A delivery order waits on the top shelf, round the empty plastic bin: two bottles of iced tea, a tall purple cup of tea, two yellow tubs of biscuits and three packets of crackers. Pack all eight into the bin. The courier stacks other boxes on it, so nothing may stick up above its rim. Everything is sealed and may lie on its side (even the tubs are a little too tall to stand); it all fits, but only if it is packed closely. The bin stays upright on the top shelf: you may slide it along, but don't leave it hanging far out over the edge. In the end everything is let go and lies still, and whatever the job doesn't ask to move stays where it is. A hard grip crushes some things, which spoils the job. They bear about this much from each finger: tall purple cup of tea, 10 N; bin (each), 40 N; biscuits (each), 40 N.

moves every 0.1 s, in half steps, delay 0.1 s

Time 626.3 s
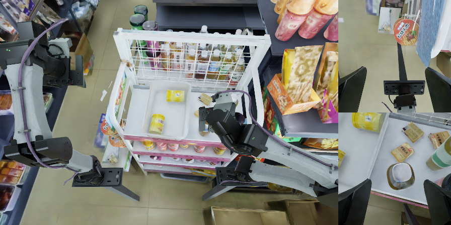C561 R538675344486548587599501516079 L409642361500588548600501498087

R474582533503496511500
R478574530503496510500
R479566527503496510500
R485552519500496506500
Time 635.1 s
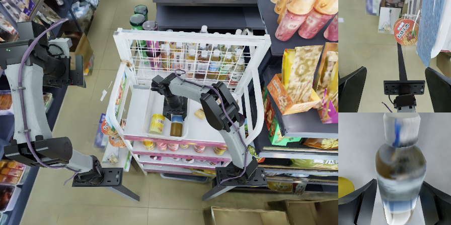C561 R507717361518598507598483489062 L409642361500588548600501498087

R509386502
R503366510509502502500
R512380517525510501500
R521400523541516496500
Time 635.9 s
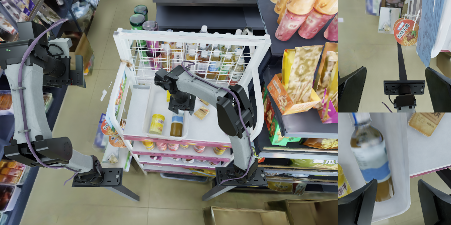C561 R517697359528594521594478474061 L409642361500588548600501498087

R607390493589530484518
R619392485588528480518
R624396483590524479512
R632398481590522479500
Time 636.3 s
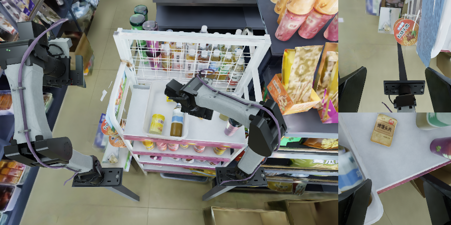C561 R535685353541578548588481456078 L409642361500588548600501498087

R630410482588520482500
R628420480590516486500
R608446484581512490500
R591464489572508495500
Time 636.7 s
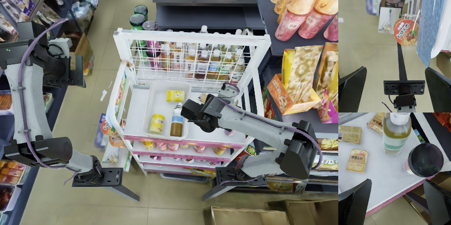C561 R555678346553553567582490443079 L409642361500588548600501498087

R561480500556506500500
R539490505545504503500
R520490504525500501500
R511492501510498499500
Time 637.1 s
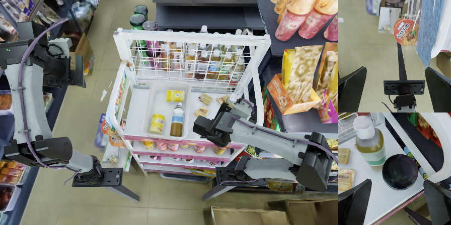C561 R567680342557538573579498439079 L409642361500588548600501498087

R501484504508498500500
R500482506508496500500
R500482506508496500500
R498482507511496501500
R498482507511496501500
R498482507511498501500
R498482507508498500500
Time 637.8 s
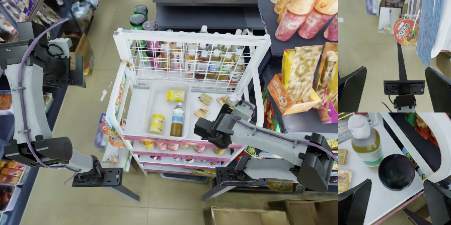C561 R568680342557537573579498439079 L409642361500588548600501498087

R500486506508498500500
R499488504506498500500
R499490504
R499494502
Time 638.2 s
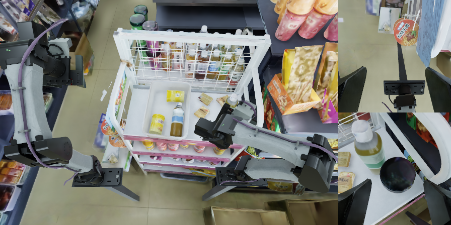C561 R568679343557535575580500439079 L409642361500588548600501498087

hold
hold
hold
R489518512501498504500
R482536524504496507500
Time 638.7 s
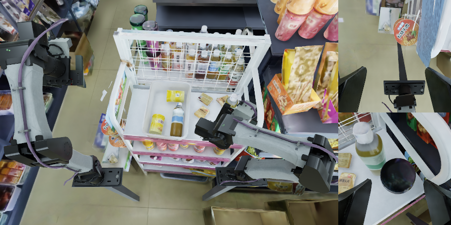C561 R568678343557534575580501440079 L409642361500588548600501498087

R485560532507496508500
R491578534507498508500
R496584535505500509500
R496586535505498509500
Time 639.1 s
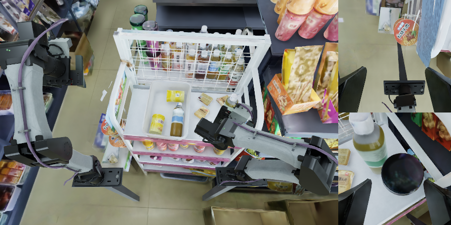C561 R567686345555534576581500441079 L409642361500588548600501498087

R496580528503498510500
R496576522500498508500
R493558517499498511500
R495550510497500509500
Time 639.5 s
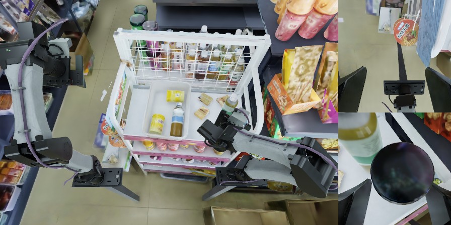C561 R570699347556533576581499441079 L409642361500588548600501498087

R498530507498502509495
R503516503501502504495
R504512501501502504495
R504512501501502504495
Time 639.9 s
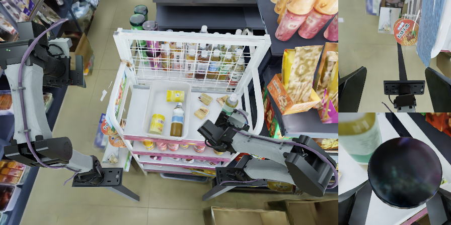C561 R571701348556534576581499441075 L409642361500588548600501498087

R502512501501502504495
R501510502501502504495
R502510501501502504495
R501510502501502504495
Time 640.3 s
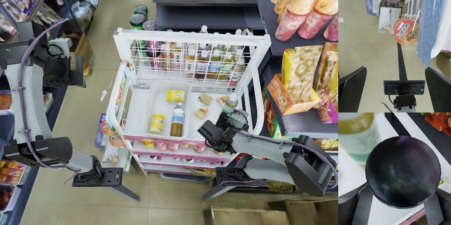C561 R571702347556534576581499441068 L409642361500588548600501498087

R502510501501502504495
R499506502501502504495
R499506502499500502495
R498504501499500502495
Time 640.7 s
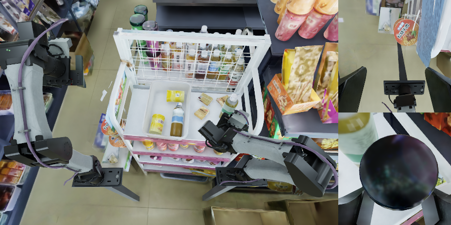C561 R571702347556533575580500440061 L409642361500588548600501498087

R498504501498500501495
R498504499498500501495
R498504499498500501495
R505474490495500497508
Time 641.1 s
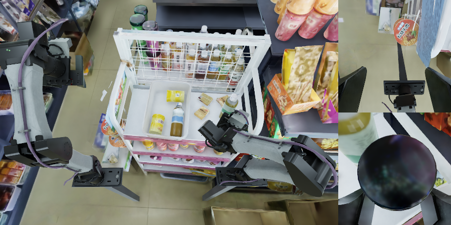C561 R571702348557533575580500440060 L409642361500588548600501498087

R514446483491502497500
R488430474487500504500
R462422470486498515500
R425422473477488521500
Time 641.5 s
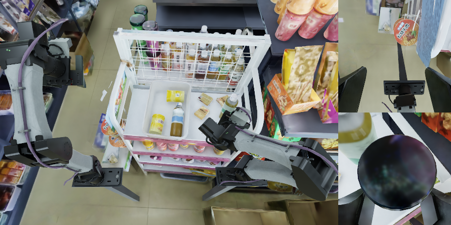C561 R570696347556537574580500440060 L409642361500588548600501498087

R405426474468482524500
R391422497466474525500
R378422518466468525500
R372428539468462526500
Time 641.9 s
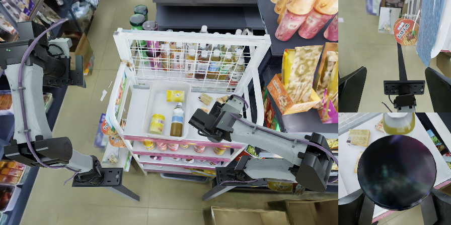C561 R552684347540553574585509448060 L409642361500588548600501498087

R364430554471458528500
R367442563473458527500
R364450570473456529500
R365466572475456526500
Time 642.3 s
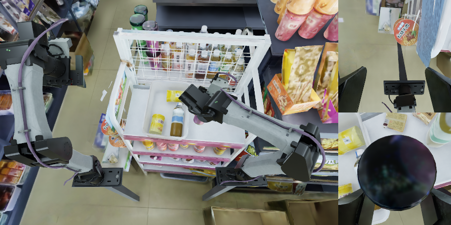C561 R533675356521569570591512461060 L409642361500588548600501498087

R366476574474458525500
R364492575476460524500
R364500575476460526500
R366514570478464525500
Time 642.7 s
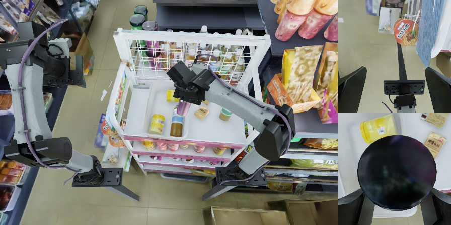C561 R514675368504580560595515474060 L409642361500588548600501498087

R370522568480466525500
R377528562484472524500
R388530557488476522500
R409522546493482519500
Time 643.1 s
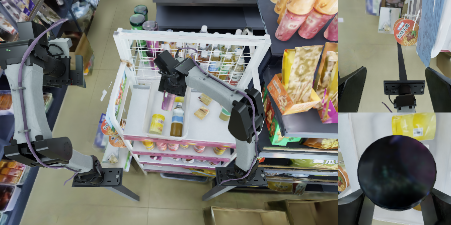C561 R497683379491587548597519484060 L409642361500588548600501498087

R426514539499486517500
R453502525502492512500
R474498516502496508500
R481488512502496508500
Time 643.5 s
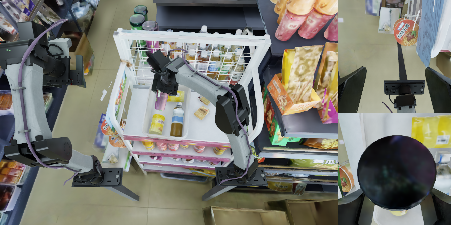C561 R489689382487589544597521487060 L409642361500588548600501498087

R481484512503496510500
R481484512503496510500
R481484512504496507500
R481484512504496507500
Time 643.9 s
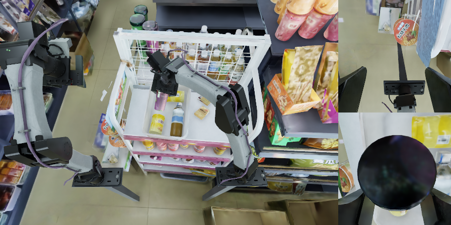C561 R489690382487589544597521487060 L409642361500588548600501498087

R481484512504496507500
R484486509502498508500
R487492506502498506500
R493496504
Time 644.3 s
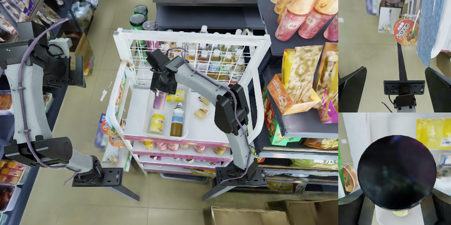C561 R488688383485588544597523488060 L409642361500588548600501498087

R495498504
hold
hold
hold
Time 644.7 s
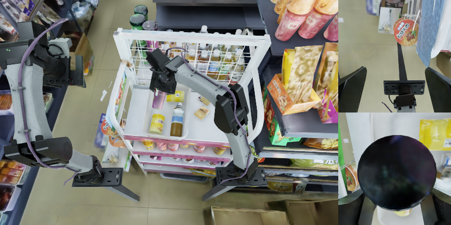C561 R487688384483588544596524489060 L409642361500588548600501498087

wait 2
R492522509502500501500
R484544517503500503500
R478570517503502503500
R480594508502504501500
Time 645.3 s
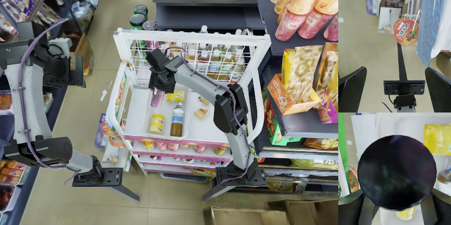C561 R484689386481586547596527489060 L409642361500588548600501498087

R487600500499504496500
R489592497497502497500
R495574506499502496500
R505566509499500496500
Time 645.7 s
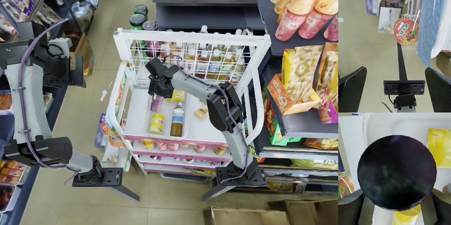C561 R483702387482587546596526489060 L409642361500588548600501498087

R502562506
R499564504500500500500
R502568493
R507574481494500495500
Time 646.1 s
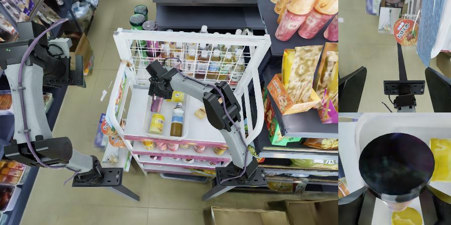C561 R482708390481586548596527490060 L409642361500588548600501498087

R506562473491500492500
R507550469489500493500
R506538471489500493500
R508534472492500494500
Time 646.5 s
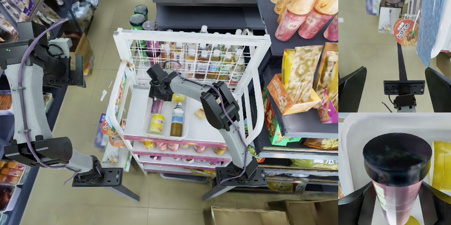C561 R483713391481586547596527490060 L409642361500588548600501498087

R509532474492502494500
R509532474492502494500
R509532474492502494500
R509532474491500492500
R510528476492500494500
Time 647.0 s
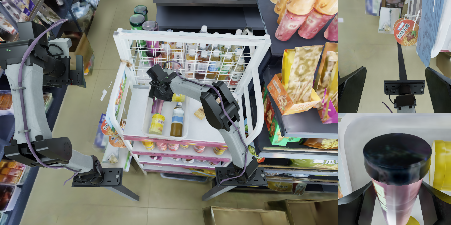C561 R483714390481586547596527489060 L409642361500588548600501498087

R507522481494500493500
R506514484494500495500
R503506491
R504502493
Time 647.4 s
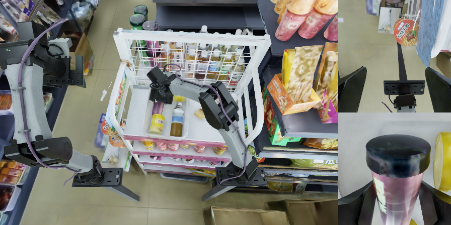C561 R483717388483588545596525489060 L409642361500588548600501498087

R503500495
hold
hold
R499496502
